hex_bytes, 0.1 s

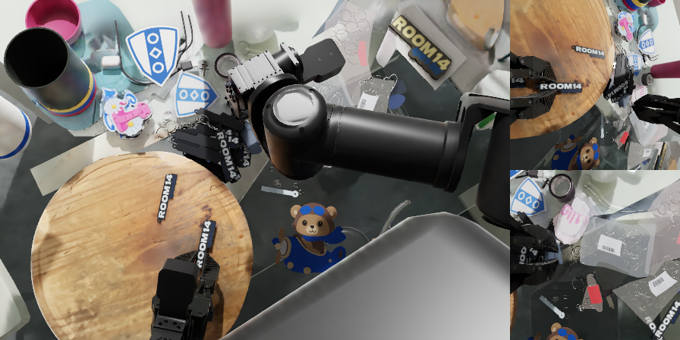R 9 934 247, 0 100 -1, 48 -1 -88, 12. L -92 935 23, 11 79 60, 98 0 -19, 13. Camera 972, 0 98 18, 100 0 0

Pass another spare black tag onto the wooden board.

800800800800800800E118007F47FC80B7FD800FFF
